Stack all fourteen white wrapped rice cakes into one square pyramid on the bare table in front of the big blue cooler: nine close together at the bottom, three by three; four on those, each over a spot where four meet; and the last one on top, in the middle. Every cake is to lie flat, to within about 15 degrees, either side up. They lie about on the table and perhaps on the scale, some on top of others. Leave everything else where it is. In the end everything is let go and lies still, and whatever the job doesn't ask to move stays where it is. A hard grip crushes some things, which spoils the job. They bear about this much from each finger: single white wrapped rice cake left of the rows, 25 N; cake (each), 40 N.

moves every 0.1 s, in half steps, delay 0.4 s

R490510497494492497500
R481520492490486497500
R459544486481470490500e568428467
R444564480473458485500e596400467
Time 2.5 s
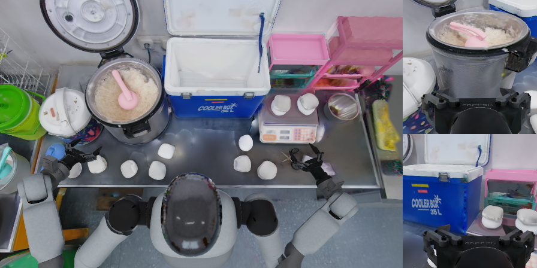C570 R614760335465528589593501536103e584771206 L380758336529557577593502464102e386727193

R434576477468452481500
R432576477470452481500
R430574479474452477500e596404522
R430574479476450475500e599394534
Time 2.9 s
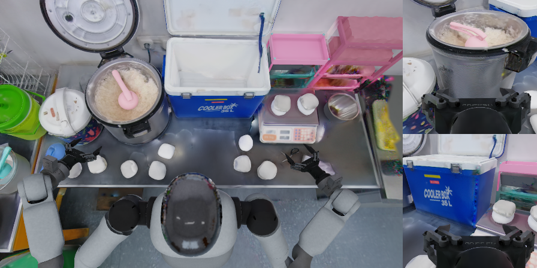C570 R606767332451541577584500554102e595761204 L380758336529557577593502464102e386727193

R426576474477448473500
R428574477479450472500
R428572479485450470500e576422580
R426572480489448471500e573416596
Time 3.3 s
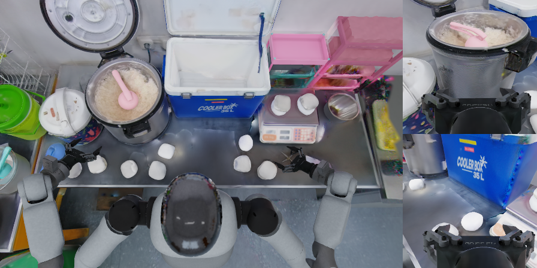C570 R592783328437562547561500580102e613743208 L380758336529557577593502464102e386727193

R432570477489452473500
R440560480492458477500
R457544488497472486500
R469532491499484492500
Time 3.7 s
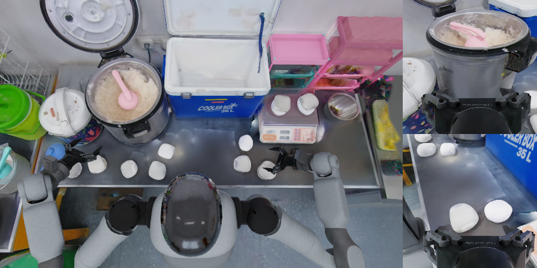C570 R580796325441578522534500594102e627729220 L380758336529557577593502464102e386727193

R485518492498494496500
R495506493
hold
hold
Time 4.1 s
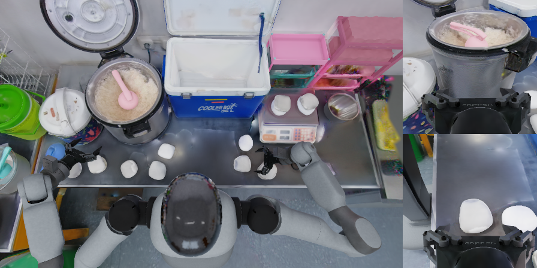C570 R570807323449586505510500599102e636719236 L380758336529557577593502464102e386727193

R487522505499500492500
R475542513497500486500
R463556506497496488500
R464564500497496492500
R471562491
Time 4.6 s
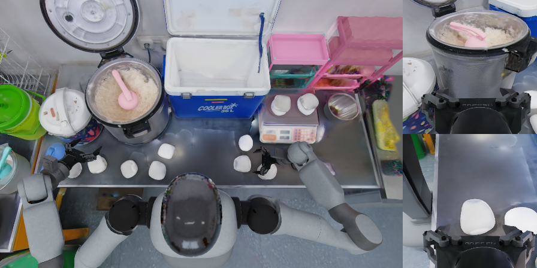C570 R569809323451587505509500600102e637716241 L380758336529557577593502464102e386727193

R479558492
R487542493
R493528493
R496514498
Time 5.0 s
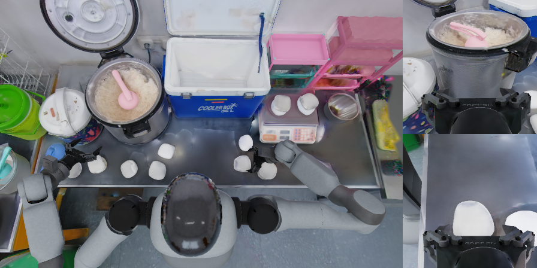C570 R562820326457590504509499600102e639707258 L380758336529557577593502464102e386727193

R500506498
hold
hold
R500500498500500500495
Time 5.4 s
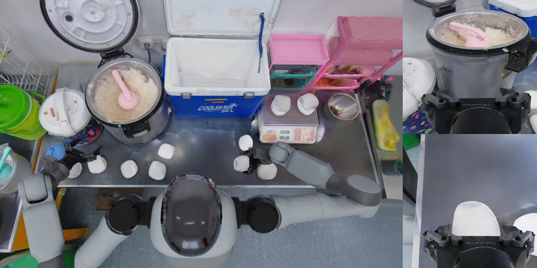C570 R559828325458591503508500600102e638703270 L380758336529557577593502464102e386727193

R498500498500500500495
R498500500500500500492
R500500500500500500492
R500500500500500500492
R500500500500500500492
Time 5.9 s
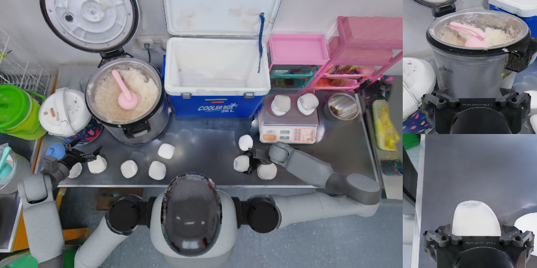C570 R559828325458591503508500600100e638703271 L380758336529557577593502464102e386727193

R500500500500500500492
R500500500500500500492
R500500500500500500492
R500500500500500500492
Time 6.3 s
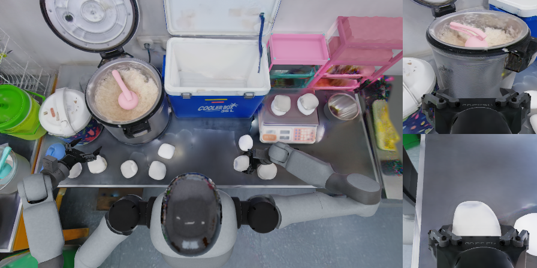C570 R559828325458591503508500600091e638703271 L380758336529557577593502464102e386727193

R500500500500500500492
R500500500500500500492
R500500500500500500495
R500500500500500500506
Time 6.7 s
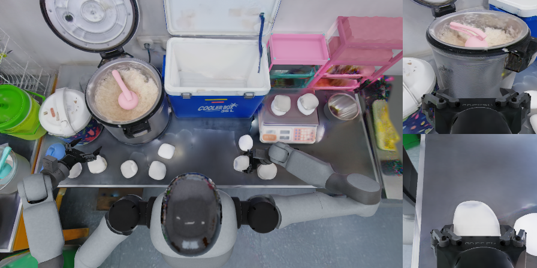C570 R559828325458591503508500600086e638703271 L380758336529557577593502464102e386727193

R500482500
R500464500
R478430496
R457406490
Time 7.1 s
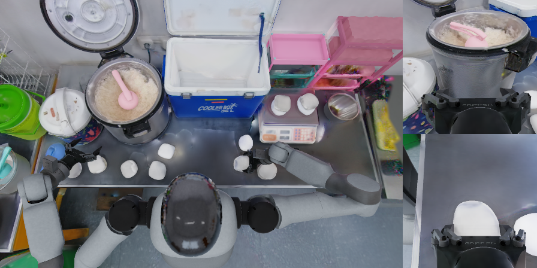C570 R559828325458591503508500600084e638703270 L380758336529557577593502464102e386727193

R430430475504492504500
R419466466504484504500
R441498466500486500500
R468514475500490500500
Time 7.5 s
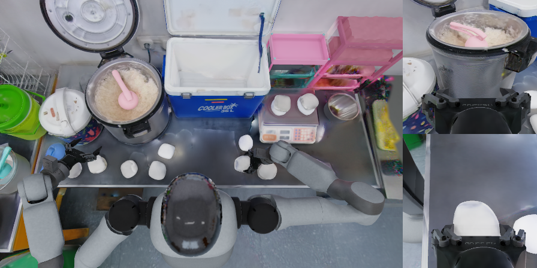C570 R558819323459591502509502600084e639705264 L380758336529557577593502464102e386727193

R489512487
R497504494
hold
hold
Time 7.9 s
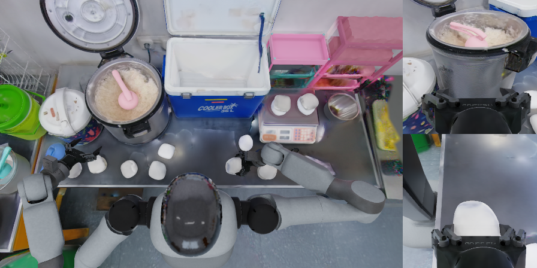C570 R545814317458591500501500600084e639704266 L380758336529557577593502464102e386727193

R498522500
R498544500
R502554496
R502554496
R502540496
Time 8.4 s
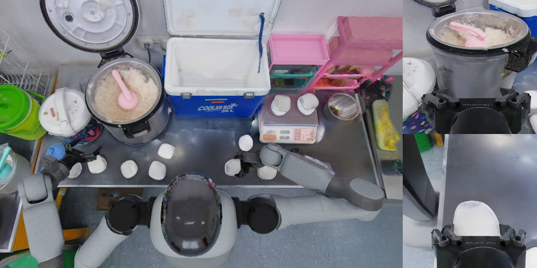C570 R544815317457590500500500600084e638703268 L380758336529557577593502464102e386727193

R504526496
R502510500
hold
hold
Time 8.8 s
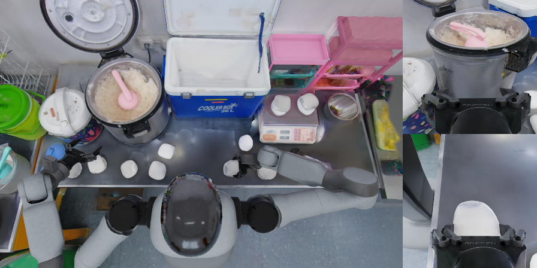C570 R544825317457590500500500600084e637702277 L380758336529557577593502464102e386727193

hold
R500500502500500500514
R500502502500500500507
R502482500
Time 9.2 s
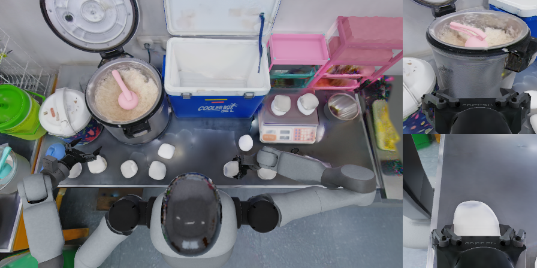C570 R544827316457590500500500600084e636702279 L380758336529557577593502464102e386727193

R502460500
R517434532502496498500
R534420562502490498500
R556434600504486496500
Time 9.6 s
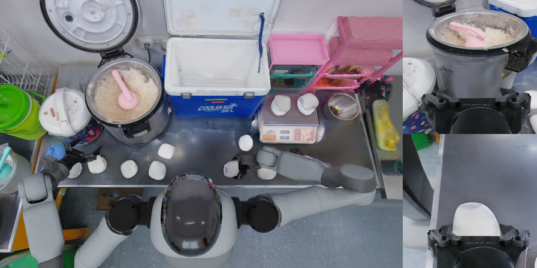C570 R544826316458591499500501600093e636702278 L380758336529557577593502464102e386727193

R573456616505484494500
R584470621505484492500
R586476619503482492500
R582484607503484492500
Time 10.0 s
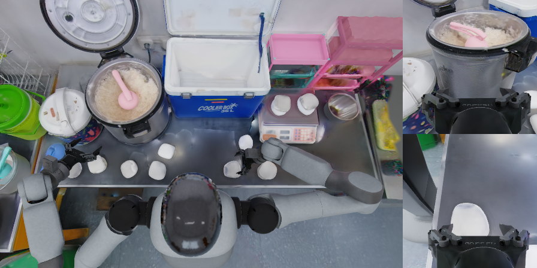C570 R549814322458591495493502600092e637700274 L380758336529557577593502464102e386727193

R574490598503488490500
R550504563501492492500
R528512541503496494500
R513512513
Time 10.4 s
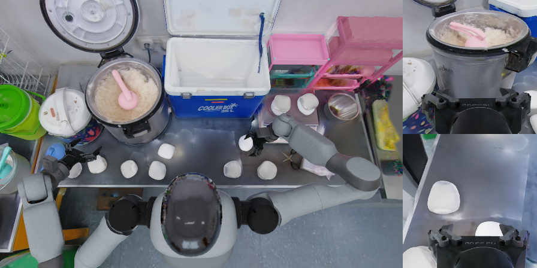C570 R566807347463593491478500597092e633693285 L380758336529557577593502464102e386727193

R506504505
hold
hold
R494522499500500500509
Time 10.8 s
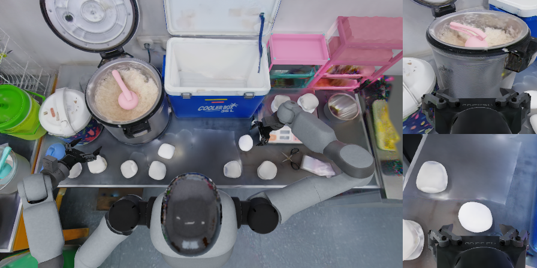C570 R572808356467594491474500597092e630691293 L380758336529557577593502464102e386727193

R486544497500500500509
R481562490498498500507
R479570490
R481566490
R483558490
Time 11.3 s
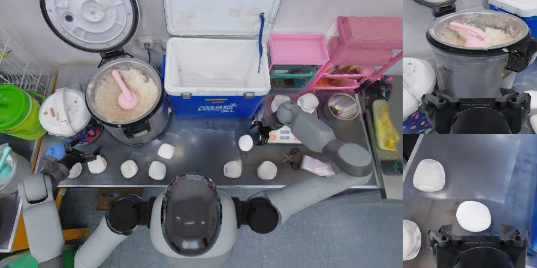C570 R572810357467594492474500597096e629692295 L380758336529557577593502464102e386727193

R488540495
R492528495
R498512500
R500504498
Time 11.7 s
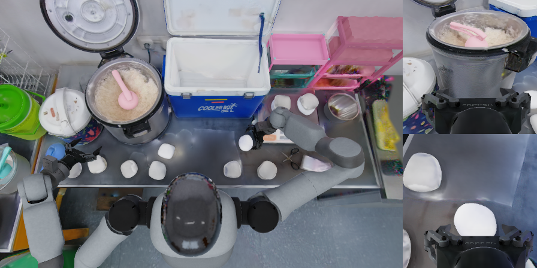C570 R567824355467594491474500596100e627696301 L380758336529557577593502464102e386727193

hold
hold
R502500500500502500495
R502500500500502500495
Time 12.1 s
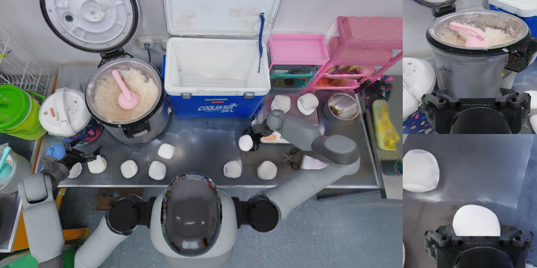C570 R566828354467594490473500596100e625698304 L380758336529557577593502464102e386727193

R500500500500500500492
R498500500500500500492
R498500500500500500492
R500500500500500500492
R500500500500500500492
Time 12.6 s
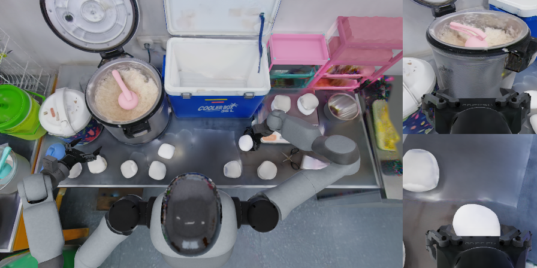C570 R566828354467594491474501597095e625698303 L380758336529557577593502464102e386727193

R500502500500500500495
R500502500500500500495
R500478500500500500506
R500454500
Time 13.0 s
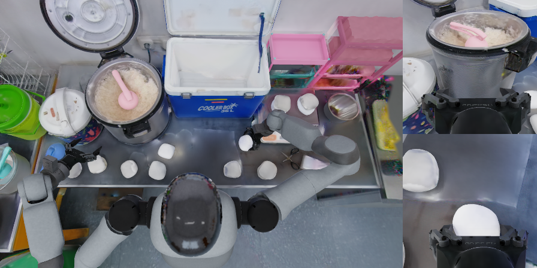C570 R566828354467594491474500597089e626698303 L380758336529557577593502464102e386727193

R466424480502514500500
R432408459504526502500
R400436436504526504500
R394474433502526504500
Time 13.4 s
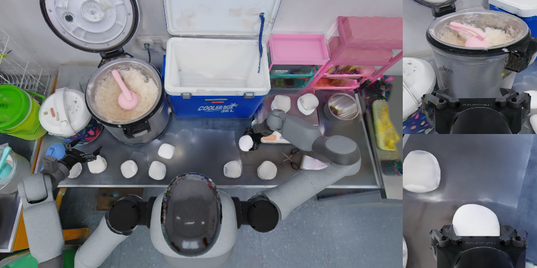C570 R566824354467594490474501596088e627697300 L380758336529557577593502464102e386727193

R423502442498518504500
R455514463496510502500
R483510488
R492502495
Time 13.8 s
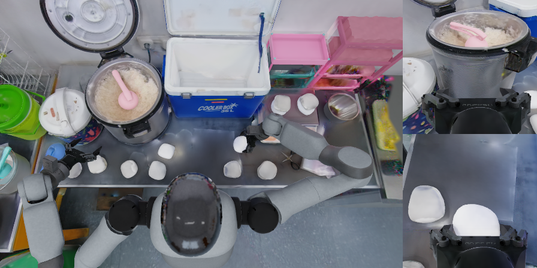C570 R553813347466594499493499600088e631694292 L380758336529557577593502464102e386727193

hold
hold
hold
R500522502
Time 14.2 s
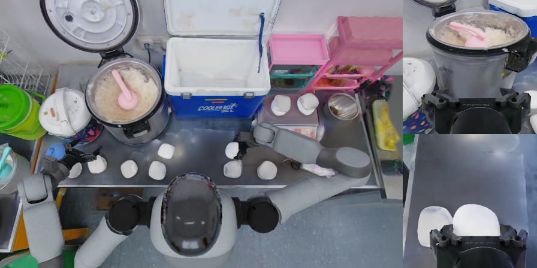C570 R545815340465594499500501600088e631696293 L380758336529557577593502464102e386727193

R500544502
R502554500
R502552498
R502538498
R502526498
R502512502
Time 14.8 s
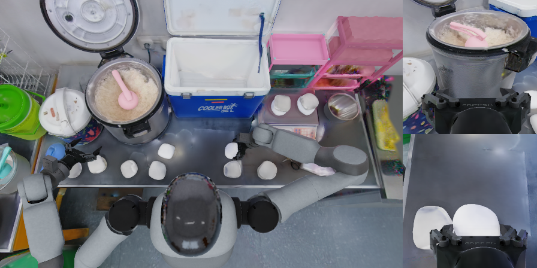C570 R544820341465594500500501600088e630698296 L380758336529557577593502464102e386727193

R502504502e495492508
Re495492506
hold
hold
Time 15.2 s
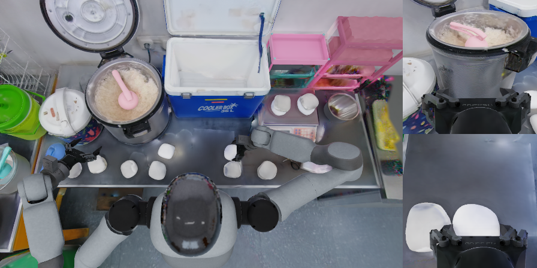C570 R545827340465594499500501600088e628700299 L380758336529557577593502464102e386727193

hold
R502500502502500498514
R502502500502500500507
R498480498
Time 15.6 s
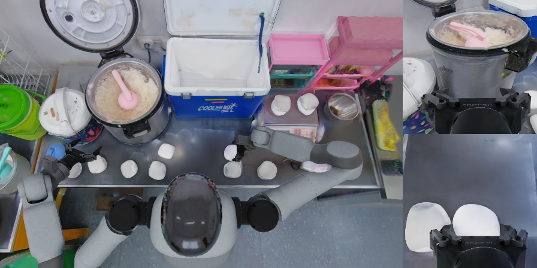C570 R544827340465594499500501600088e628700300 L380758336529557577593502464102e386727193

R502462498
R529436491500506504500
R559420478499512508500
R579436470501520510500
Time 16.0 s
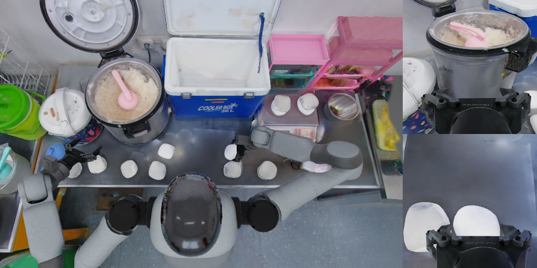C570 R545826340465594499500501600096e629699296 L380758336529557577593502464102e386727193

R582456466503522512500
R580470460501522512500
R574472463503520510500
R578470462503520508500
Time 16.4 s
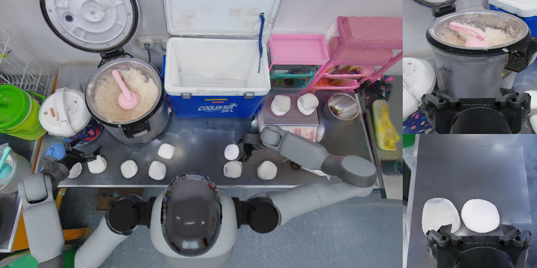C570 R553814337463593500505502600096e634699281 L380758336529557577593502464102e386727193

R585468458505522509500
R597468452505526509500e441576353
R608470443503528506500
R604474444504524504500
